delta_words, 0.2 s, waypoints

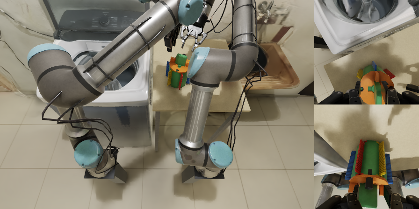R 170 552 689, -35 62 -70, 92 8 -39, 50. L 74 484 611, 0 100 0, 41 -1 91, 41. Camera 1611, 1 85 52, 100 -2 0

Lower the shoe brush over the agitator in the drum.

R right 53 up 13 away 68 tipaway 22 ccw 6 tipleft 12 open 10 L right 53 down 7 tipaway 0 open 1
